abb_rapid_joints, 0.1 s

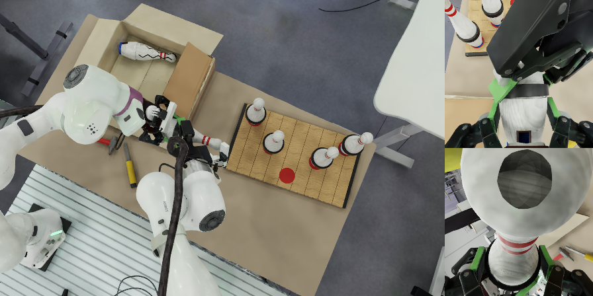R joints 30 1 19 -122 88 181 26, 518 42 223, 56 62 -55, -64 -10 -76, 72. L joints -24 -4 -2 -118 -37 129 79, 510 61 220, 6 -55 -83, -99 -12 0, 65. Camera 372 -188 1262, 15 9 -99, 44 -90 -1
T_ROB_R: MoveAbsJ [29.7,1.4,19.5,-121.9,88.2,180.6,26.3], vmax, fine, tool0;
T_ROB_R: g_MoveTo 71.8;
T_ROB_L: MoveAbsJ [-24.5,-4.0,-1.8,-118.3,-36.9,129.1,78.6], vmax, fine, tool0;
T_ROB_L: g_MoveTo 64.9;

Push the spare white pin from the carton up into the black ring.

T_ROB_R: MoveAbsJ [29.6,1.5,19.5,-121.9,88.2,180.6,26.3], vmax, fine, tool0;
T_ROB_R: g_MoveTo 31.5;
T_ROB_L: MoveAbsJ [-24.8,-3.1,-2.3,-117.3,-36.7,129.6,77.8], vmax, fine, tool0;
T_ROB_L: g_MoveTo 24.5;
